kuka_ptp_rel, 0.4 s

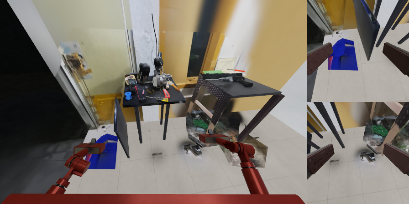R joints 112 -77 -86 -77 17 53 -9, 602 -405 -211, 73 1 -68, 0 -100 -1, 94. L joints -80 -87 103 -100 18 44 -22, 555 420 -249, 75 4 -66, 3 -100 -3, 94. Torso joints 567. Base. Head 0 37. Camera 107 1 496, 79 0 -61, 0 -100 0

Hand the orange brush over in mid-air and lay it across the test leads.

R: PTP_REL {A1 0.08, A2 0.00, A3 -0.01, A4 -0.43, A5 0.00, A6 0.41, A7 0.01}
L: PTP_REL {A1 -0.01, A2 0.00, A3 0.00, A4 -0.39, A5 -0.13, A6 0.40, A7 0.11}
SET_torso({t1 19.8})
